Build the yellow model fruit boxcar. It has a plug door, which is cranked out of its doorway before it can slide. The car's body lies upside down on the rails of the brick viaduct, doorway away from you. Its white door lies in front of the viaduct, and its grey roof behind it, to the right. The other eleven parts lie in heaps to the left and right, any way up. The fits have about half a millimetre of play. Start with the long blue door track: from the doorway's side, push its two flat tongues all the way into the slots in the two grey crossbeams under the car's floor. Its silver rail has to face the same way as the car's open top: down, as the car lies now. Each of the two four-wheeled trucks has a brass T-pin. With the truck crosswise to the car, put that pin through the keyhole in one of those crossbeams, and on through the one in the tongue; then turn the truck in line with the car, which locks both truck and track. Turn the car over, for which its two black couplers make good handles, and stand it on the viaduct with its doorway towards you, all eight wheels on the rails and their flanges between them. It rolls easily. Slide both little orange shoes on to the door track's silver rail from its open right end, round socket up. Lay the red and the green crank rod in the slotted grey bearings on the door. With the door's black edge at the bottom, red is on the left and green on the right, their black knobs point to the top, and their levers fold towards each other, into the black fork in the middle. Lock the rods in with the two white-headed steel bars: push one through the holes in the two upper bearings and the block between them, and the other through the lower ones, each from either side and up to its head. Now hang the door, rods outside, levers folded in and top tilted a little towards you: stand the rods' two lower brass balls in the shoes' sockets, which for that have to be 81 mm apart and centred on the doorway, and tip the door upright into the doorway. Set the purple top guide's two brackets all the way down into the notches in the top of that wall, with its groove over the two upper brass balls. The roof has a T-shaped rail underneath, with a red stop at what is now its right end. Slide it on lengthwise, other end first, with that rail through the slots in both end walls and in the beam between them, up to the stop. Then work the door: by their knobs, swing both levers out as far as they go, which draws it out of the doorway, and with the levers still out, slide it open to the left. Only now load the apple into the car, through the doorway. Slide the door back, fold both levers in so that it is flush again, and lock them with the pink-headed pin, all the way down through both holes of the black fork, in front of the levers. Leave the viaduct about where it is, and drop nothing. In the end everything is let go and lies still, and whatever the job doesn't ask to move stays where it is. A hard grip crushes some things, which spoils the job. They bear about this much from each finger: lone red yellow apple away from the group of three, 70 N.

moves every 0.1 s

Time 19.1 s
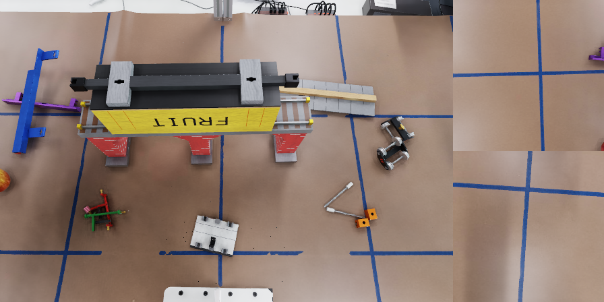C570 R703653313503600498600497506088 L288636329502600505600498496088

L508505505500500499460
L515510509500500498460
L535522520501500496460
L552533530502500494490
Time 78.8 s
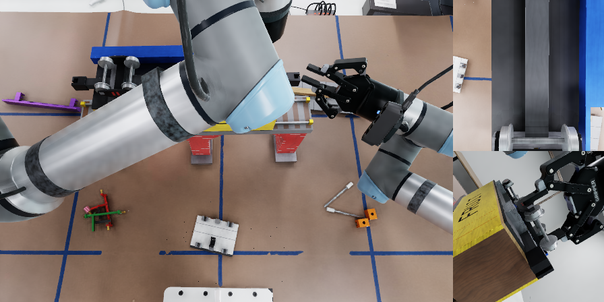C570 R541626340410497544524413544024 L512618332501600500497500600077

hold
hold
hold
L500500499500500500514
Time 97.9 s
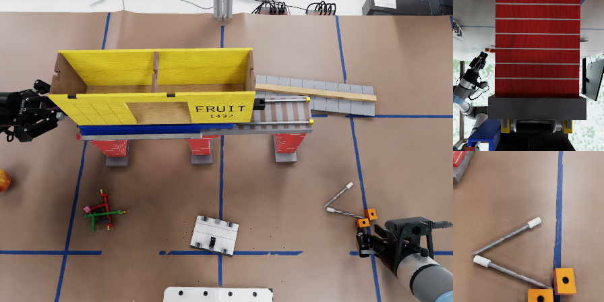C570 R593695269495586551599499512043 L418643329600500503497500600021

R498513509
R498508505
R499505503
R499503502
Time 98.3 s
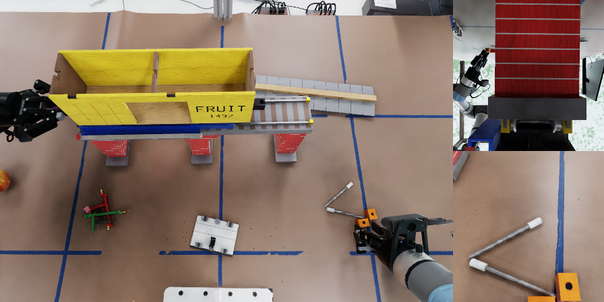C570 R592698271495586551599499512043 L418643329600500503497500600021

R499502501
hold
hold
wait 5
R500500500501500500460
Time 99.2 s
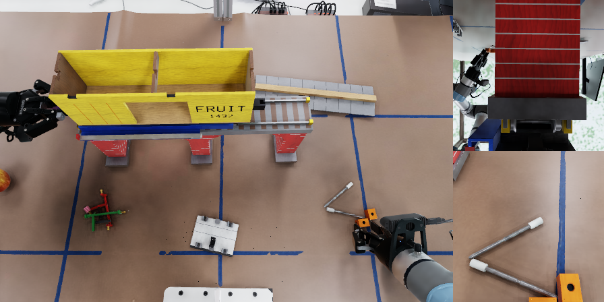C570 R592698271495586551599499512043 L418643329600500503497500600021

R500500500501500500460
R500500500501500500460
hold
R500500499500500500467
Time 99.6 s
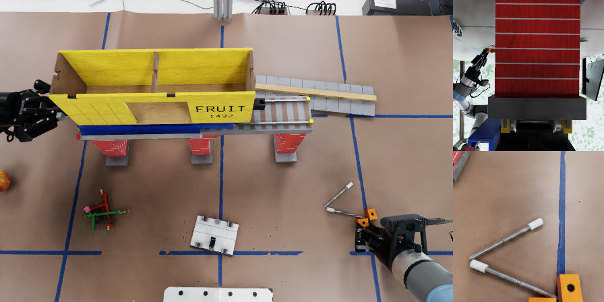C570 R592698271495585552599499512027 L418643329600500503497500600021

R501500499500500500474
R501500499499500500474
R501500500499500500474
R501496500
R501491500
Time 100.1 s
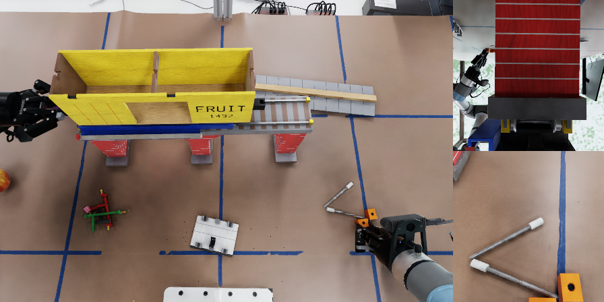C570 R592698271494586551599499512027 L418643329600500503497500600021

R499480501
R498469502
R482460508
R467454514
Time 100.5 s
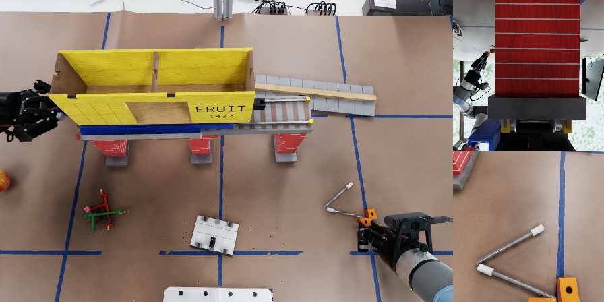C570 R591692272494586551599499512027 L418643329600500503497500600021

R443450523500502500490
R424447530
R410445536500503501490
R403444539500503501490
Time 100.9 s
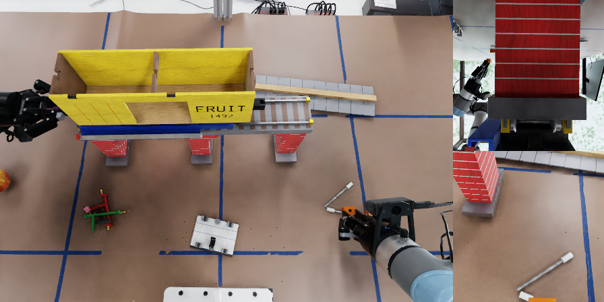C570 R574680278495586551599499511027 L418643329600500503497500600021

R399443541500503501490
R397442542500503500490
R396442542499503500490
R396441542499503500490
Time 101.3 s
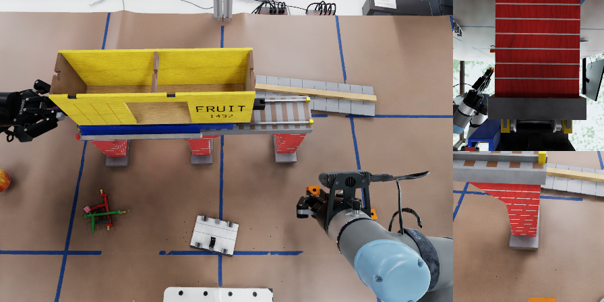C570 R553669286496586551600499508027 L418643329600500503497500600021

R396441542499503500490
R396442543500503500490
R396442543500503500490
R395441543500503500490
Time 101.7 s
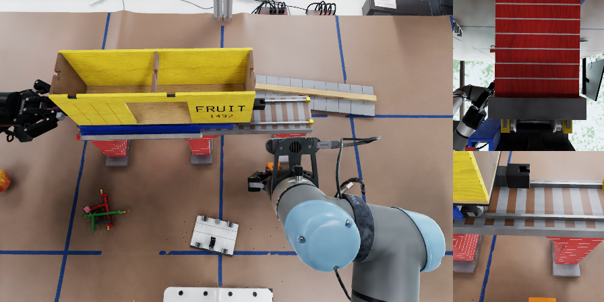C570 R524654298498586551600500505027 L418643329600500503497500600021

R401446540500503500490
R406451538499503500490
R424466531
R439480525
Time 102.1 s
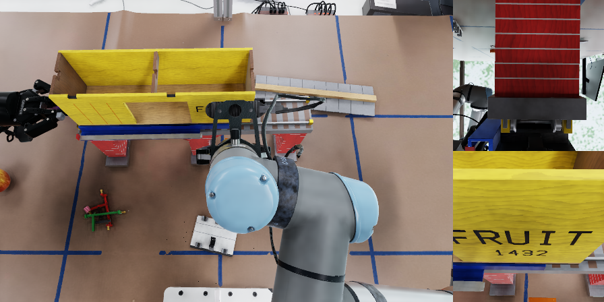C570 R502643307499586550600499503027 L418643329600500503497500600021

R458491518
R472499513
R483501508
R490501506
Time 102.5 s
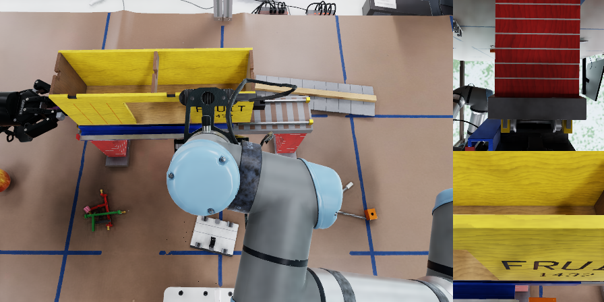C570 R494643310499587550600499503027 L418643329600500503497500600021

R495500504
R497499503
R499499502
R499498502
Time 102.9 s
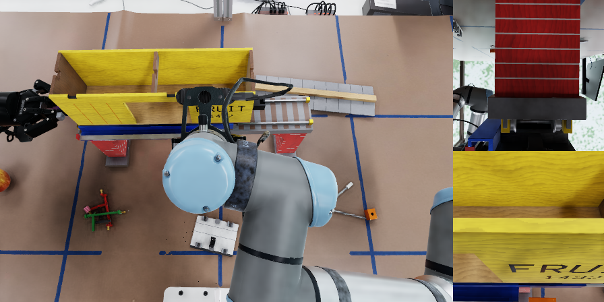C570 R493643310499587550600499502027 L418643329600500503497500600021

R499498501
hold
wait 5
R499501500500499500490
R498501500
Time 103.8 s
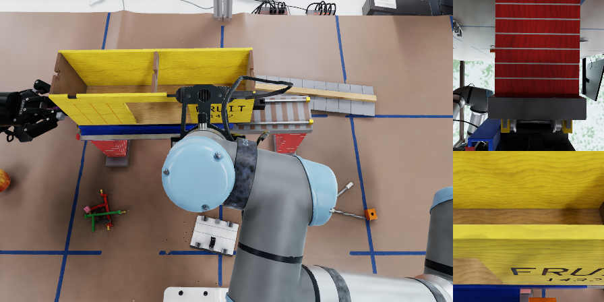C570 R492642311499586550600500503027 L418643329600500503497500600021

R497501500
R496501500
R495501500
R494500499
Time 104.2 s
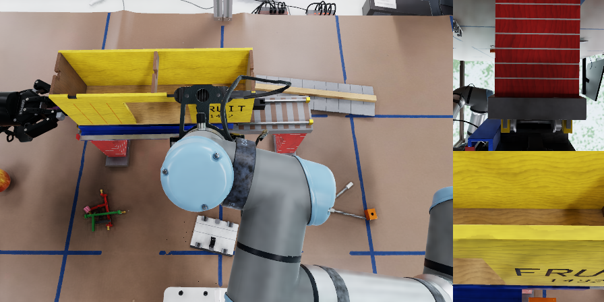C570 R492642311499586550600499503027 L418643329600500503497500600021

R494500499
R494500499
R494500499
R492500499
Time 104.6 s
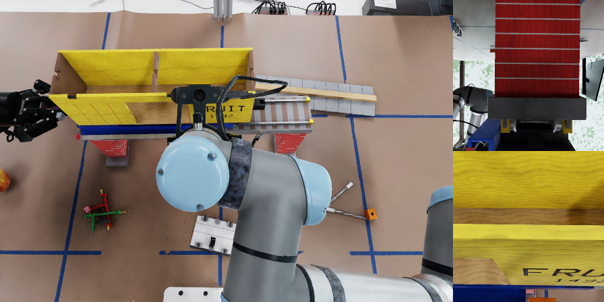C570 R491642311499587550600499503027 L418643329600500503497500600021

R491500499
R488500499
R487500499
R486500499
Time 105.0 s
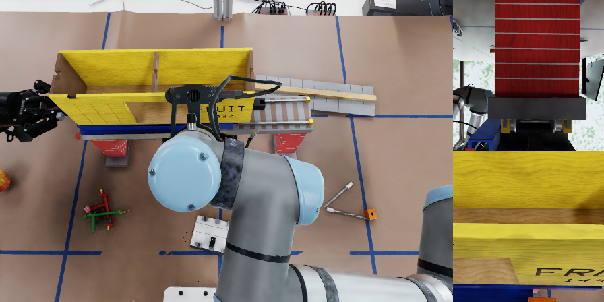C570 R489642311499587550600499503027 L418643329600500503497500600021

R486500499
R486500499500500501514
R487500499500500501505
R486500499500500501505
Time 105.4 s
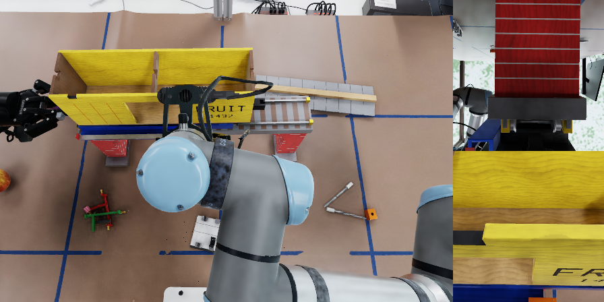C570 R485643311499587550600500503027 L418643329600500503497500600021

R485500499500500500505
R483500499500500500505
R483500499
R484500499
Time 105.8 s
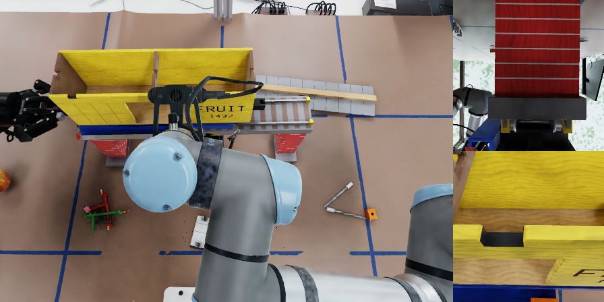C570 R482642311498587550600500503032 L418643329600500503497500600021

R484500499
R484501499
R483501499
R483501499
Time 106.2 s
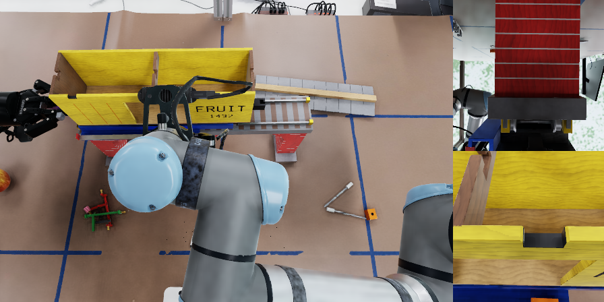C570 R478642310499587550600500503032 L418643329600500503497500600021

R482500499
R485500499
R485500499
R485500499
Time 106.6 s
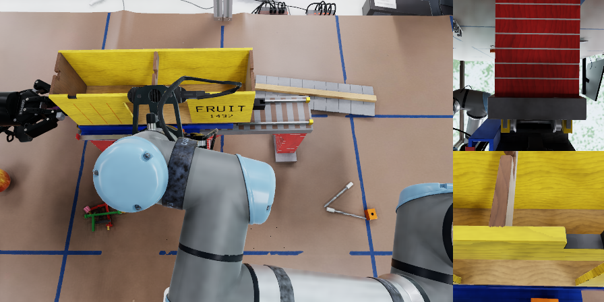C570 R474642310499587550600500503032 L418643329600500503497500600021

R485500499
R484500499
R483500499
R486501499
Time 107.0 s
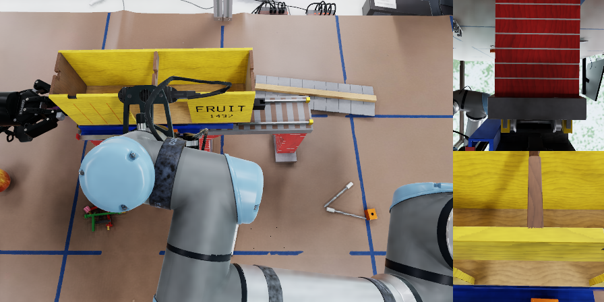C570 R471642310499587550600500503032 L418643329600500503497500600021

R485501499
R485501498
R484500498
R483500498
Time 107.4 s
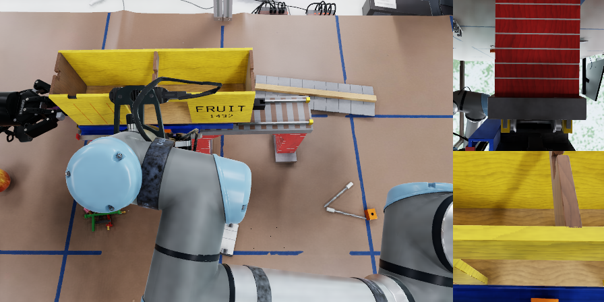C570 R467642310499587550600500503032 L418643329600500503497500600021

R483500499
R486500499
R486500499
R485500499
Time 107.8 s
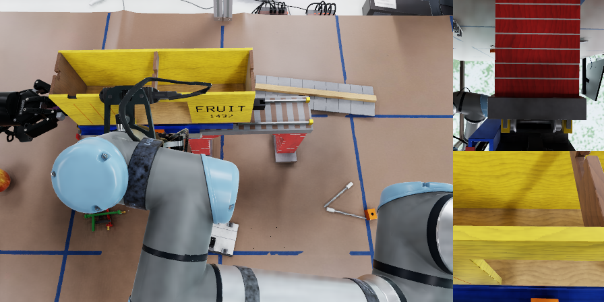C570 R464642310499587550600500503032 L418643329600500503497500600021

R484500499
R485500499
R487500499
R489500499
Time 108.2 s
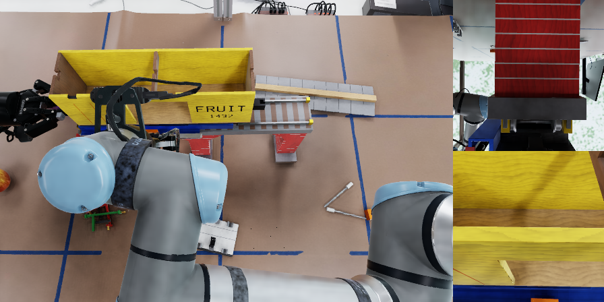C570 R461642310499587550600500503032 L418643329600500503497500600021

R490500499
R492501499
R494501499
R496501499
